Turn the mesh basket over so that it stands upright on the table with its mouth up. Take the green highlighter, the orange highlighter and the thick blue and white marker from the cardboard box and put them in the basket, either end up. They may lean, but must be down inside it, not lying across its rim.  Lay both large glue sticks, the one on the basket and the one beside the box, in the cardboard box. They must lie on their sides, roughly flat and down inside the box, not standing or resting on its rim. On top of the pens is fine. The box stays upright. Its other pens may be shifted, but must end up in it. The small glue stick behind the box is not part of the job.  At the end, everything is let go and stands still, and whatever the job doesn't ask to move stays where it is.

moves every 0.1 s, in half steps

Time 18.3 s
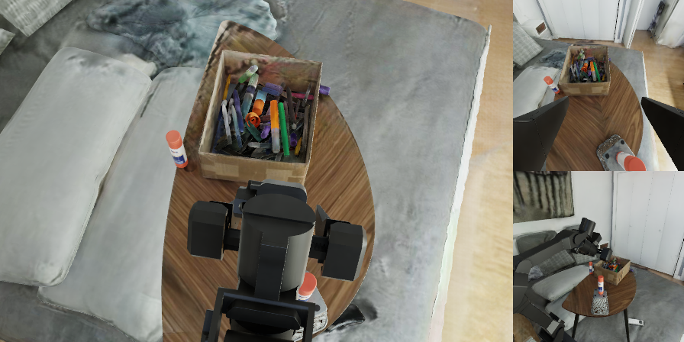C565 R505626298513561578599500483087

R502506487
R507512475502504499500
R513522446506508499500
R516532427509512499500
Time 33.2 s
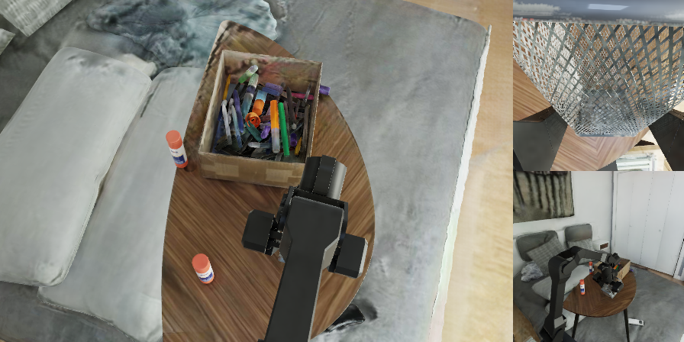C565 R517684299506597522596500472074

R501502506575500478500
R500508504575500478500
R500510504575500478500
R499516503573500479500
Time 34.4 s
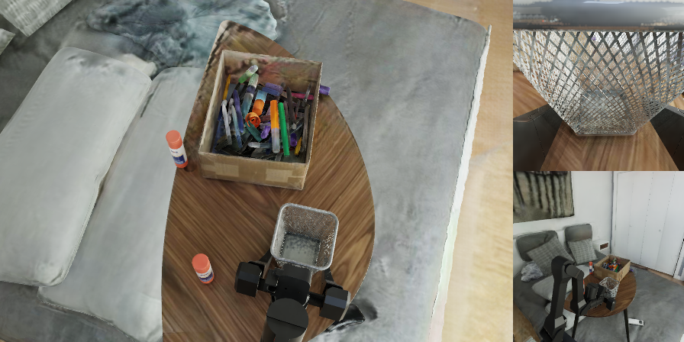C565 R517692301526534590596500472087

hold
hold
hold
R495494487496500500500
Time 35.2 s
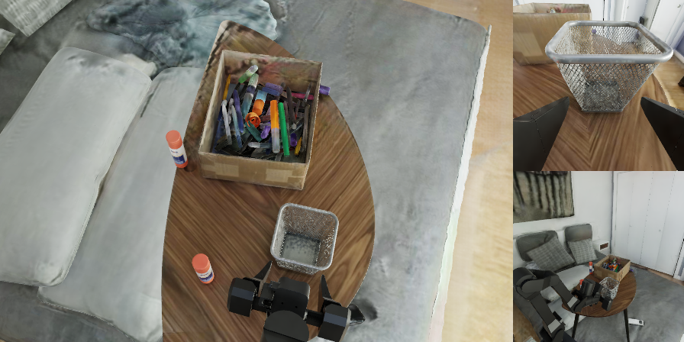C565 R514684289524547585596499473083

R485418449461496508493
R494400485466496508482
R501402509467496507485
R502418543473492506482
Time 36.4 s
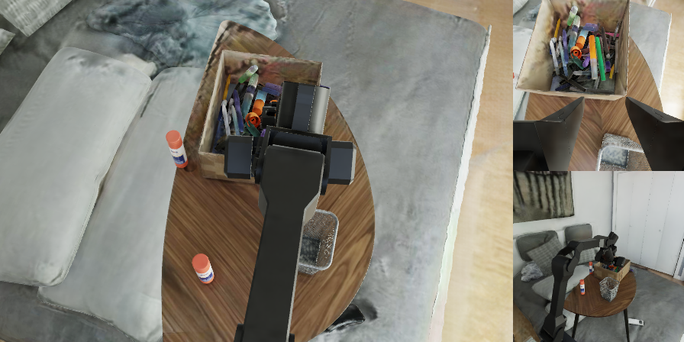C565 R510659334503585552600501494047

R486526607484490504492
R487526574488492502494
R490520547494496501500
R494510522
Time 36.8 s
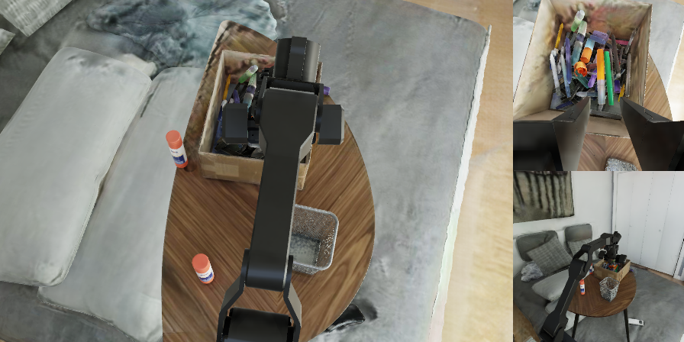C565 R508664348499589546600502499036

R498504508
hold
hold
hold
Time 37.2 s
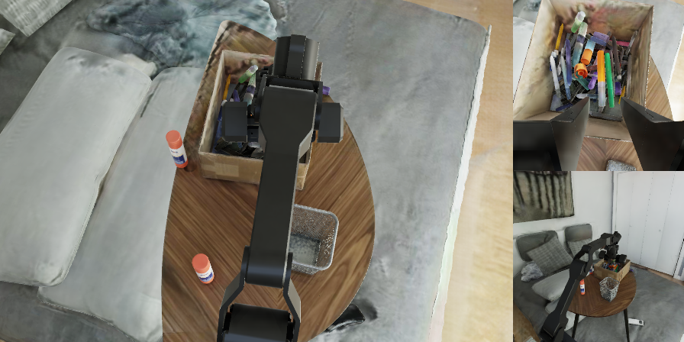C565 R508664349499589546600502499037

hold
R501510502
R499518503497500499500
R500536507497500499492
R500548512499500498492
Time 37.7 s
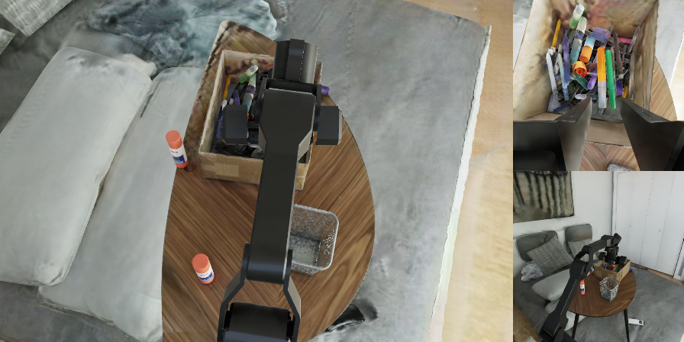C565 R508668349499589545600502499029

R499558514499500498491
R498558513
R501544509499500498495
R500534504
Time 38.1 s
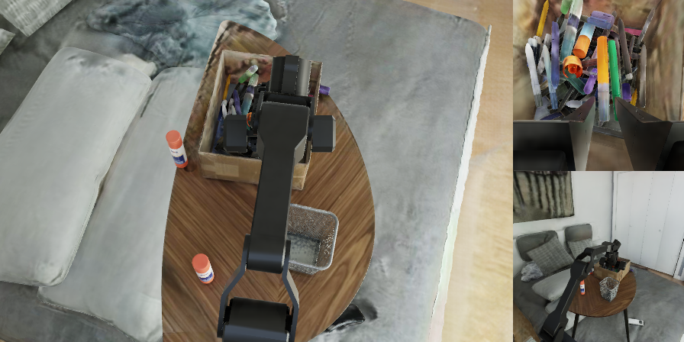C565 R508679352500590544600501499022

R501520502
R499512503
R501504502500500500487
R500500500500500500487
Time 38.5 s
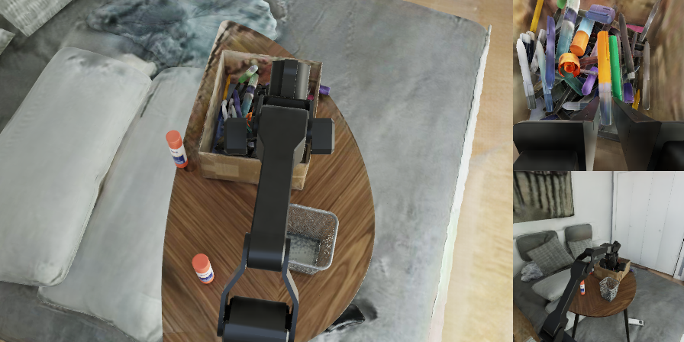C565 R508681352500590544600501499012

R500498500500500500495
hold
hold
hold
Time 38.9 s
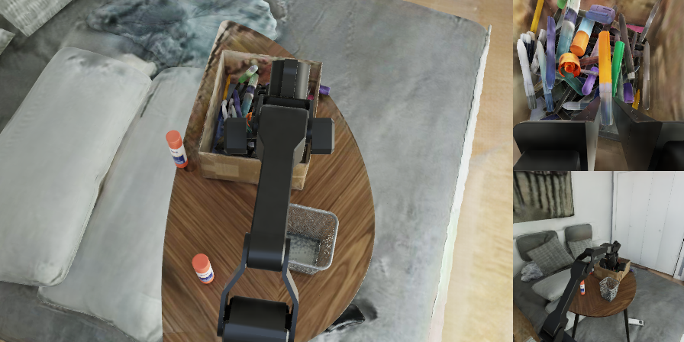C565 R508681352500590544600501499011

hold
hold
hold
R500492500
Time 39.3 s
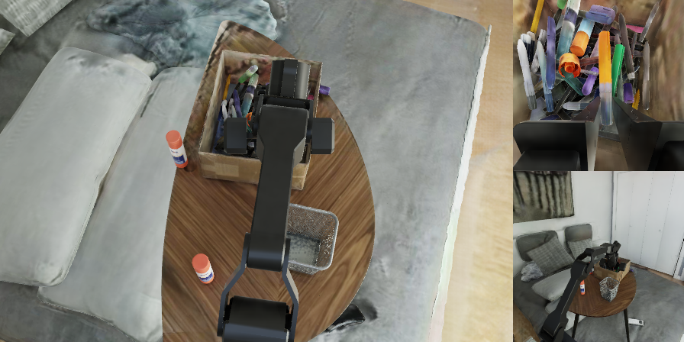C565 R508681352500590544600501499011

R501486497
R501464497501504502490
R500448496500508504490
R498430485503528514504
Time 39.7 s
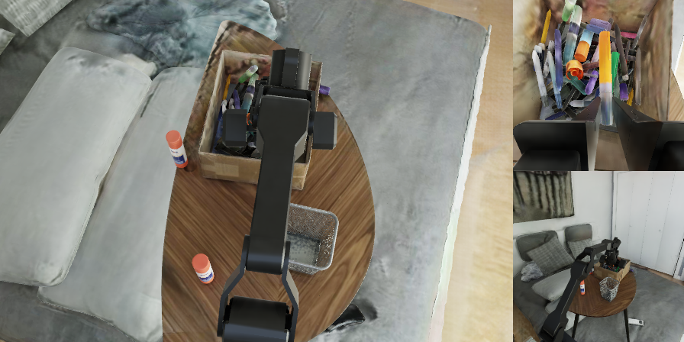C565 R508675351500590544600502496011

R497424474504546523500
R500432463506570534500
R503440457508584542500
R506454455511592547500
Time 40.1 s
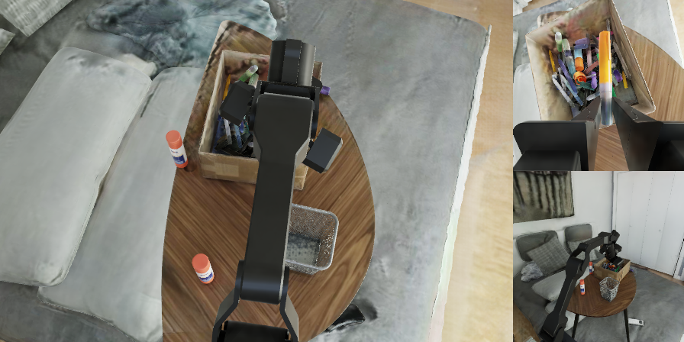C565 R508659344502588548581527448011

R507462457512594549500
R510466457511596551500
R513466458512596553500
R513466458514594552500
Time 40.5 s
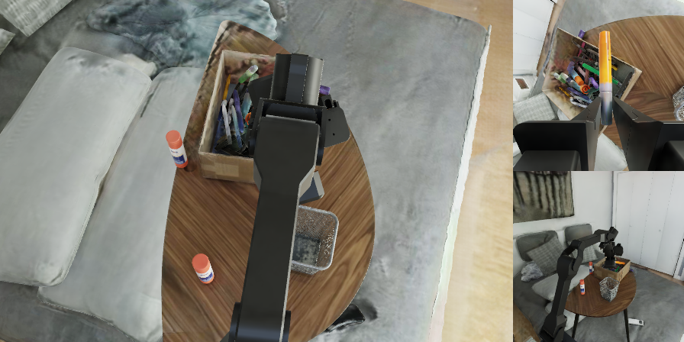C565 R510653337505585552528549417011

R512466456516592553500
R509470456517592555500
R510478453518592556500
R511486450518590556500
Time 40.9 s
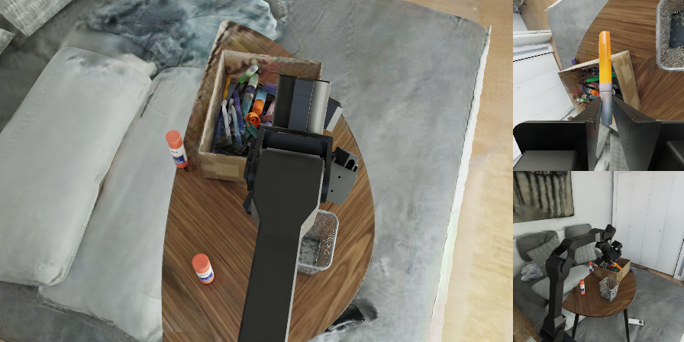C565 R512646326511581557447554434011

R510494448519590558500
R510498446520590560500
R510498446522590559500
R509498451522580554500
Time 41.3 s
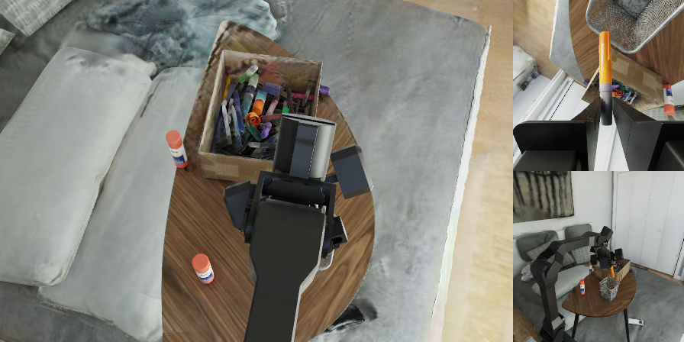C565 R514645315516578560405528489011

R507498457522572550500
R504500467515550535500
R501500478508532523500
R502500492503514510500
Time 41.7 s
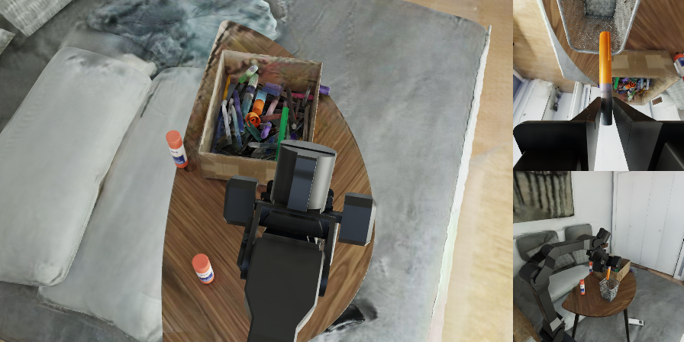C565 R515645310519576562403506522011

hold
hold
hold
R500512500
R500524500
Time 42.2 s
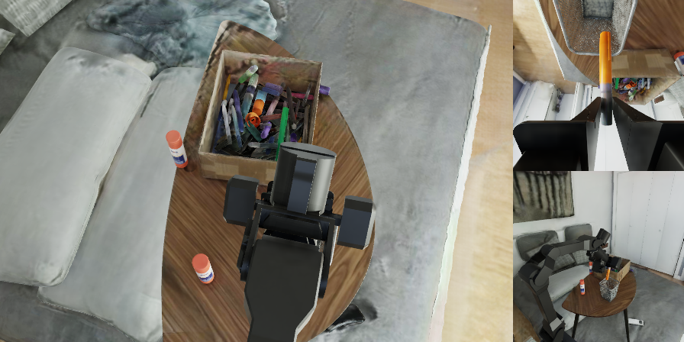C565 R515646310519576562403505523011

R500552500
R503572501
R503588501
R503592501
